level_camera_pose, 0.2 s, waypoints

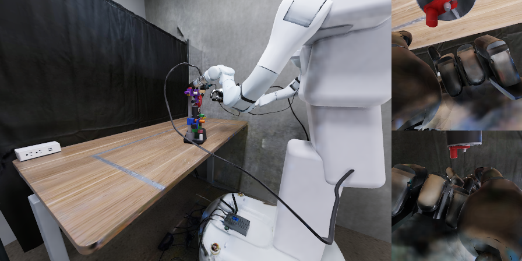R 114 37 1023, -89 38 -23, 43 59 -68, 9, tips -18 -152 240, -18 -170 240, -5 -143 145, 21 -137 143, 37 -147 131. L 13 35 1085, 6 87 49, -95 -9 28, 30, tips -43 146 231, -43 187 229, -20 155 132, 0 156 130, 15 166 116. Camera 294, 0 26 97, 100 0 0
R529509506411538477543559432009t500500500i500500500m500500500r500500500l500500500 L503509521506587549405491528030t500500500i500500500m500500500r500500500l500500500

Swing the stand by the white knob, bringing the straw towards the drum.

R529509506411538477543559432010 L503508522506587549405490528033t500501500i500499500
